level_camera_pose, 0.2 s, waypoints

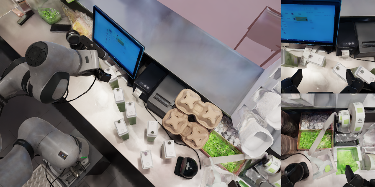R 376 757 -69, 32 89 32, 72 -1 -69, 89. L -166 727 409, 31 88 36, 74 1 -67, 89. Camera 1106, 0 92 38, 100 0 0
R594689233532589532572499431089 L459682352531588536574501433089

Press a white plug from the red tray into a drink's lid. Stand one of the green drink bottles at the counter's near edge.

R592698242532589534573500432089
